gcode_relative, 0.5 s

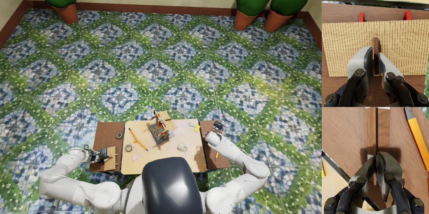R 469 -406 36, 44 -24 -87, -57 -82 -6, 4. L 257 413 30, 10 -68 -73, -99 -15 0, 7. Camera 40 28 1324, 46 -1 -89, 3 -100 2

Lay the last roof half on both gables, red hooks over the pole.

T1 G91 G1 X-25.2 Y11.6 Z56.9 A3.4 B-2.0 C9.4 S0.0
T2 G91 G1 X15.9 Y-27.8 Z45.1 A-1.9 B-0.6 C1.4 S0.0
